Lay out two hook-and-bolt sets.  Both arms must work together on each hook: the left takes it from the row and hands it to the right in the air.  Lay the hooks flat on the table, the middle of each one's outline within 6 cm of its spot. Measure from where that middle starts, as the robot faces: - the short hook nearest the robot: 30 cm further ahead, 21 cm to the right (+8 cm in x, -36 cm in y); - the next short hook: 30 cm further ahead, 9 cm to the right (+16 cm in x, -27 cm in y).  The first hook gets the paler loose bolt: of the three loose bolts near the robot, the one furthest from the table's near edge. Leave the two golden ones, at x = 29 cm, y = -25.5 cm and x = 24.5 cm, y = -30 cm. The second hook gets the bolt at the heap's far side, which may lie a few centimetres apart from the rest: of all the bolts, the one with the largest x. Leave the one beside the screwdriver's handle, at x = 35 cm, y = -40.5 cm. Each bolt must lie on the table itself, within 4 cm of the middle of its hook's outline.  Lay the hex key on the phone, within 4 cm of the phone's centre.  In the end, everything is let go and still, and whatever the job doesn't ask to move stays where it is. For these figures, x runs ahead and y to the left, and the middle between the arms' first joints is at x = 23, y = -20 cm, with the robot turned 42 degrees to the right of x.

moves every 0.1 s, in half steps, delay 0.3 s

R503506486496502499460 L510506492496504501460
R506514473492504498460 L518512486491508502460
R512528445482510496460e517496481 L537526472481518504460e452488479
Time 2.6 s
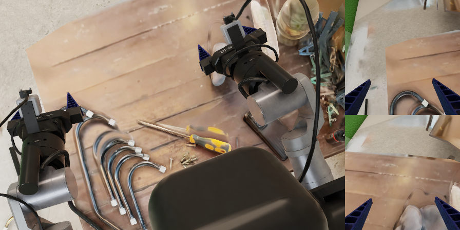C580 R528752341460558571587499550104e581718233 L424753302482557580598500521103e457719184

R517538424475514492460e520494476 L552536459474524504460e440484476
R522546404472514489460 L567544448468530507468
R522552392467518492472 L579552440463534508484
R524554386465518492487e507492461 L582552439461538510500
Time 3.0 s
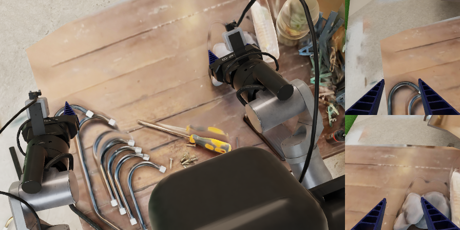C580 R530757333466565568590501544050e581718229 L429757297488565575599504513049e452718183

R523552388467518491500e521490472 L582552439461538508500e469496520
R527554389467518491500 L582550439461536508500e475498527
R524554386465518492500 L580554436459536509500
R526554387465518490500e509492479 L578554438461538510500
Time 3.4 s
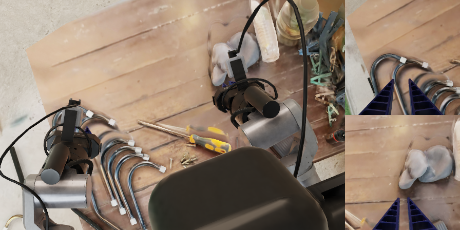C580 R536768311479582553595504531014e581716221 L445769284500583556599509486025e446716183

R525554389465518490500e519492488 L580554438461536508500
R527550399467516491500 L570548444466532507500
R522544411471514491500 L560542452470528506500
R513532435481510494500e522496503 L541530466478520505500e495500538
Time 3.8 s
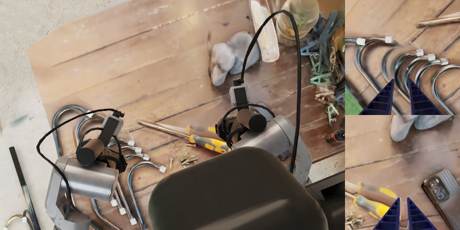C580 R541779288491594533599504516014e582715215 L461780270506596529591507458025e444717190

R510522457488508497500e535496516 L527518480487512503500e487496532
R506510483 L507510489493506503500
R501502494 L501504496
hold
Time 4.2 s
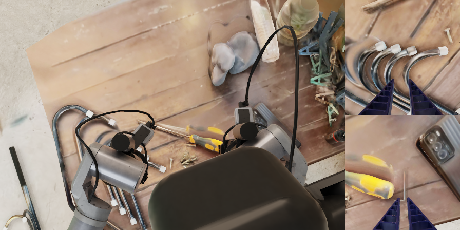C580 R545787272498599517600501505014e584713214 L473787262506599509582501443025e446718198

hold
hold
R499512494 L502516492500504500500
R499524487498502500500 L503532486500506500500
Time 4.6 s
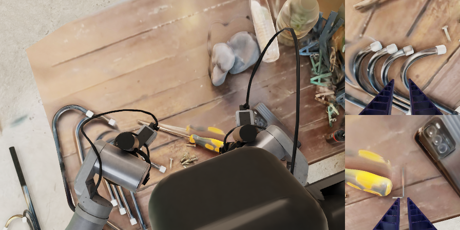C580 R546788271499599515600500505014e587713215 L473788261505600507581500441025e445718200

R503536488e522500521 L501534488
R499540494e528500531 L497526495
R502530500 L498522498e488496506
R498520500 L500520498e486496507
R500510502500500500486 L498510500500502502475
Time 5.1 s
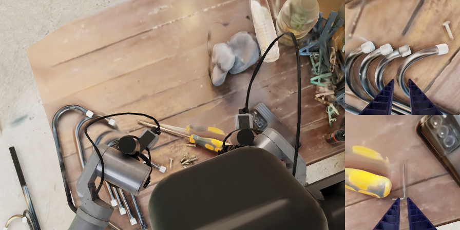C580 R546793269499599515600501503014e589713216 L474793259506600507579500439025e444718198

R500500500 L500500500
R500500500500500500510 L500500500500500500512
R502500500500500500512 L500500500500500500512
R500500500500500500508 L500500500500500500509
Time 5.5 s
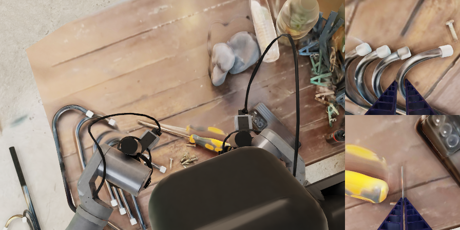C580 R546795269500599515600500504004e590713218 L474796259506600507579500439014e443717199

hold
hold
hold
R501500504500500500486 L498500500500500500476
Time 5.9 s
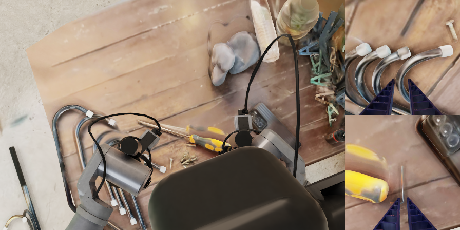C580 R546795269499599515600500504013e591713218 L474796259506600507579500439025e443717199

R500502508500500500486 L496500499500500500476
R500502508 L496500499500500500487
R501502504e519500525 L498500502500500500487
R502504502e522498528 L498500502500500500487
R500500500500500500500 L500500500
